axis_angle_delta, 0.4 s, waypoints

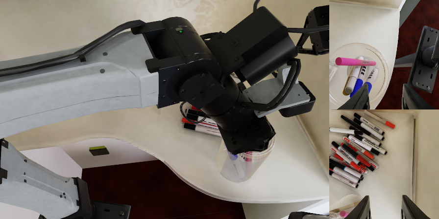R 316 -205 294, 46 17 -87, 34 -94 -1, 32. L 146 -116 229, 7 -56 -83, -93 -33 14, 35. Camera -57 -6 600, 54 13 -83, 15 -99 -6

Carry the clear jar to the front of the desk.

right position: 0.0 0.0 0.0; gripper: 3.2
left position: -0.1 0.0 0.5; rotation: -0.78 -0.18 -0.60 1.2; gripper: 3.6
